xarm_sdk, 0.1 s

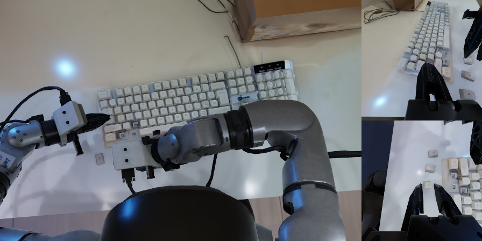R 153 97 22, -6 57 -82, 100 9 0, 23. L 245 161 29, 28 -82 -50, -95 -32 -2, 0. Camera 105 7 689, 19 -1 -98, -7 -100 0
right.set_servo_cartesian([153.2, 96.9, 22.2, -179.8, -34.9, 95.2])
right.set_gripper_position(246)
left.set_servo_cartesian([245.0, 160.9, 28.9, -178.2, -59.9, -73.2])
left.set_gripper_position(0)

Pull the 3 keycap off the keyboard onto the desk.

right.set_servo_cartesian([171.3, 96.4, 40.8, -179.7, -34.8, 94.6])
right.set_gripper_position(251)
left.set_servo_cartesian([240.0, 163.8, 21.1, -180.7, -58.6, -71.0])
